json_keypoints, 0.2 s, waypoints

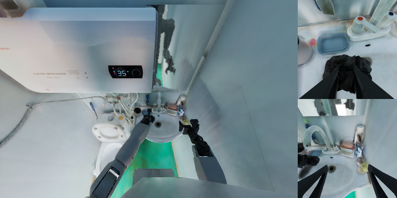R 452 -233 401, 93 3 -36, 2 -100 -3, 89. L 610 53 199, 65 -13 -75, -19 -98 1, 30. Base. Camera 156 59 1021, 66 0 -75, 0 -100 0
{"right": {"points": [340.2, -236.4, 444.4, 450.9, -178.1, 402.6, 453.4, -287.3, 399.8]}, "left": {"points": [531.8, 69.2, 288.6, 605.4, 28.7, 199.3, 615.1, 77.9, 199.1]}, "base": [0.0, 0.0, 0.000]}

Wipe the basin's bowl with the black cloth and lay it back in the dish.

{"right": {"points": [340.2, -236.3, 444.3, 450.8, -178.0, 402.5, 453.3, -287.2, 399.6]}, "left": {"points": [524.5, 57.0, 267.8, 598.4, 28.5, 177.1, 603.3, 47.9, 177.2]}, "base": [-0.1, 0.0, 0.000]}
